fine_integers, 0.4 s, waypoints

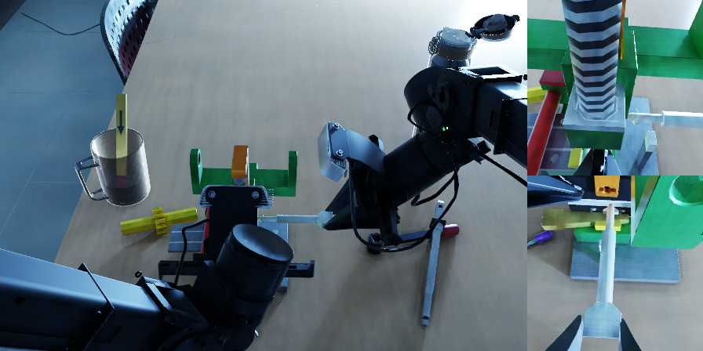R 440 -109 104, 2 70 -72, 100 -1 1, 21. L 403 6 92, 93 0 -37, 1 -100 1, 6. Camera -58 -41 600, 75 3 -65, 5 -100 0
43957,-10925,10399,-17809,-17676,-7383,2136,40271,550,9245,25973,149,17612,591

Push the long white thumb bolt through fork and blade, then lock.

43610,-10535,10668,-17615,-17649,-7278,0,40290,527,9224,25959,174,17633,0
